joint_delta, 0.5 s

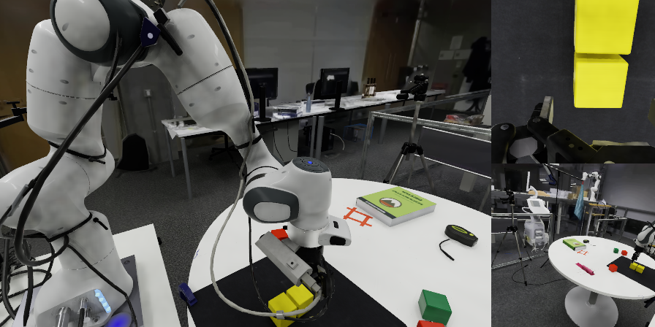R joints -31 21 2 -135 5 158 -39, 457 -251 62, 2 0 -100, -6 100 0, 90. Camera 133 -577 584, 42 82 -38, 88 -47 -3

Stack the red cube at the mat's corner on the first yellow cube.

R600432494473479456692499
